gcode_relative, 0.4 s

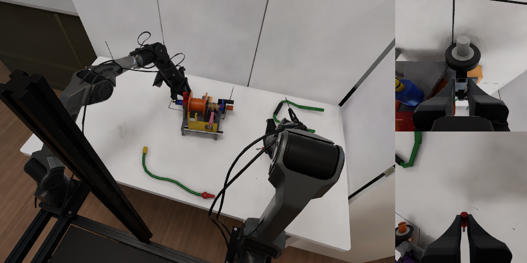R 334 -308 73, 35 6 -93, -88 -33 -35, 10. L 484 39 87, 7 -50 -86, 99 13 1, 18. Camera -159 -195 799, 55 16 -82, 29 -96 0

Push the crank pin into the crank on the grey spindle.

T1 G91 G1 X23.3 Y18.1 Z11.2 A-7.8 B-7.8 C12.4 S0.0
T2 G91 G1 X-0.5 Y-0.4 Z-0.6 A0.0 B0.0 C0.0 S0.0
